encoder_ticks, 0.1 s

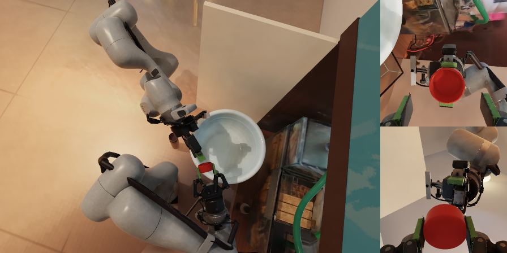R joints -24 -30 -22 -155 62 42 58, 200 -239 533, -19 94 29, -98 -21 2, 54. L joints -40 -42 -36 -148 -48 178 -64, 182 -203 547, 47 -80 -36, 16 -32 93, 88. Camera 137 -314 1310, 1 30 -95, 100 -5 0
1778,1704,1793,289,2758,2524,2708,54,1589,1568,1644,368,1500,4078,1314,88

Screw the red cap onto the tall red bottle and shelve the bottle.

1813,1714,1805,354,2729,2514,2640,14,1588,1472,1660,321,1504,3963,1296,87
